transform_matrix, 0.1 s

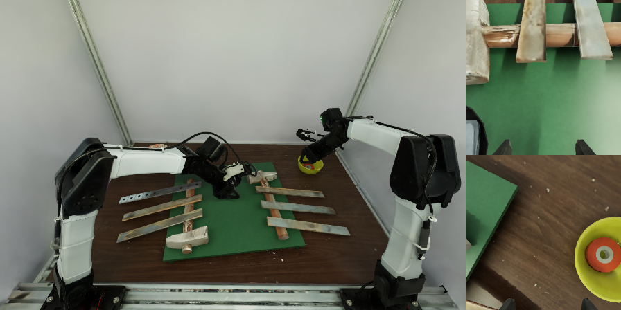R 464 -300 137, 38 28 -88, 58 -82 -1, 46. L 315 -6 105, 11 -65 -75, -99 -14 -2, 46. Camera -167 7 665, 77 0 -63, 1 -100 1
right matrix: 0.721 0.576 0.384 0.464 0.505 -0.817 0.278 -0.300 0.474 -0.007 -0.880 0.137; gripper: 0.046
left matrix: 0.093 -0.989 0.113 0.315 -0.750 -0.144 -0.646 -0.006 0.655 -0.025 -0.755 0.105; gripper: 0.046

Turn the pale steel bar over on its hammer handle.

right matrix: 0.583 0.632 0.510 0.442 0.476 -0.775 0.417 -0.259 0.658 -0.001 -0.753 0.179
left matrix: 0.045 -0.994 0.096 0.286 -0.573 -0.104 -0.813 -0.030 0.818 -0.018 -0.574 0.148
